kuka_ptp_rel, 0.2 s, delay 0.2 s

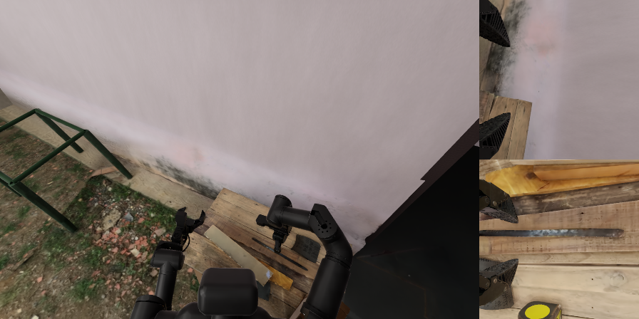R joints -111 -29 130 -93 -86 67 17, 425 -252 71, -9 -16 -98, 89 -46 -1, 58. L joints -2 10 2 -119 8 42 -5, 594 237 154, 95 -11 -28, -12 -99 -1, 95. Camera -63 -33 1232, 70 2 -71, 5 -100 2

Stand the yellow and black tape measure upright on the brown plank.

R: PTP_REL {A1 -1.59, A2 -4.16, A3 1.00, A4 0.57, A5 4.62, A6 -5.65, A7 4.64}
R: GRIP(59.5)
